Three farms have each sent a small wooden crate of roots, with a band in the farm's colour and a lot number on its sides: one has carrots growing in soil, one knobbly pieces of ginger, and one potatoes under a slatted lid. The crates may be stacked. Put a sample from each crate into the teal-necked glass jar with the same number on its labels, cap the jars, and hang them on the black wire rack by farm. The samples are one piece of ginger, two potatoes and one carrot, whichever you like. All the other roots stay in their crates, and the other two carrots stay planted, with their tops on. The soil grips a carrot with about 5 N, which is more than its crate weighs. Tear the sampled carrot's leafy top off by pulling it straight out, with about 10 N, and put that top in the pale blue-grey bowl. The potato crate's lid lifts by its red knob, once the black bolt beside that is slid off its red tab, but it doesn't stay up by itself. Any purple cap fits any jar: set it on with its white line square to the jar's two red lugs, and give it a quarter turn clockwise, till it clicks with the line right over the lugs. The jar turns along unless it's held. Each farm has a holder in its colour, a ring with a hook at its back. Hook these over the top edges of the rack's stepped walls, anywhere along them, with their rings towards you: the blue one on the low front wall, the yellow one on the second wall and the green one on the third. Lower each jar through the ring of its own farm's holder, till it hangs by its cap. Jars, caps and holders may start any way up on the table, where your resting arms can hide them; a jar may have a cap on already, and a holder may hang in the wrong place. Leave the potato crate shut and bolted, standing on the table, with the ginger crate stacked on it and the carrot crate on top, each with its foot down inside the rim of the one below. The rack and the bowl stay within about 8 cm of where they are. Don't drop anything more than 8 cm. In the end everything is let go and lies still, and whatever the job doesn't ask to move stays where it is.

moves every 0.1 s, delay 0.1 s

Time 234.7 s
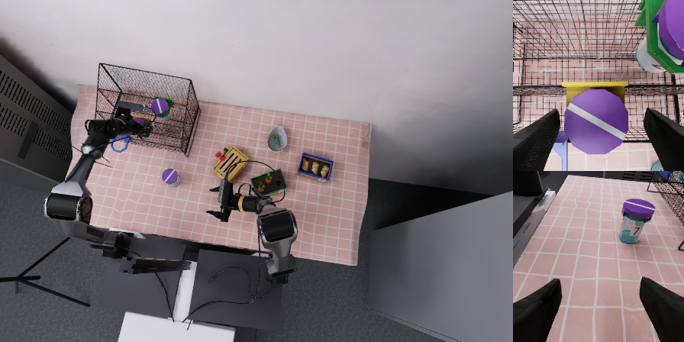C572 R455782311413546516513491599076 L393759373507589544598502481084

R477492521498499503500 L496474488501506500500
R474499525498498504500 L497478490501511501500
R470500530498498504500 L498480490501514501500
R469506530498498505500 L501481487501516501500
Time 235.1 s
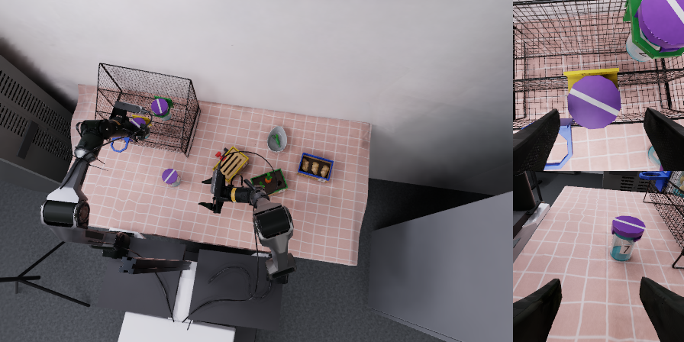C572 R446780320411543513511493599076 L392753369512590543595502469084

R468510529497498506500 L503482485501517500500
R470513526497498506500 L504483485501516500500
R468515524498498507500 L506485481501518500500
R466517522498498508500 L508487477500521501500
